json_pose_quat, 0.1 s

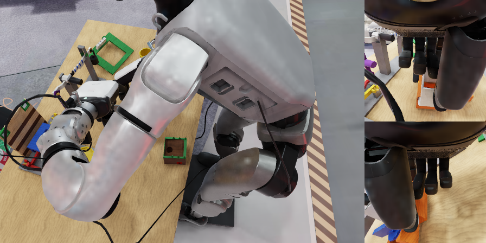R 166 -15 209, -17 78 -60, 98 21 0, 85, tips 9 62 196, -10 205 194, -14 79 131, -32 79 122, -51 87 115. L 170 30 260, -50 -1 -87, -3 100 1, 63, tips -51 -72 187, -71 -191 183, -50 -79 119, -66 -78 108, -83 -83 96. Camera -54 359 879, 8 -48 -87, -99 -17 0
{"right": {"position": [0.166, -0.015, 0.209], "rotation": [0.347, -0.561, -0.697, -0.281], "gripper": 0.085, "thumb": [0.009, 0.062, 0.196], "index": [-0.010, 0.205, 0.194], "middle": [-0.014, 0.079, 0.131], "ring": [-0.032, 0.079, 0.122], "little": [-0.051, 0.087, 0.115]}, "left": {"position": [0.170, 0.030, 0.260], "rotation": [0.258, 0.015, -0.966, 0.001], "gripper": 0.063, "thumb": [-0.051, -0.072, 0.187], "index": [-0.071, -0.191, 0.183], "middle": [-0.050, -0.079, 0.119], "ring": [-0.066, -0.078, 0.108], "little": [-0.083, -0.083, 0.096]}}

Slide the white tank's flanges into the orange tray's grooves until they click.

{"right": {"position": [0.164, -0.013, 0.210], "rotation": [0.349, -0.558, -0.698, -0.282], "gripper": 0.037, "index": [-0.010, 0.204, 0.194]}, "left": {"position": [0.168, 0.021, 0.261], "rotation": [0.258, 0.009, -0.966, 0.005], "gripper": 0.016, "thumb": [-0.050, -0.072, 0.187]}}
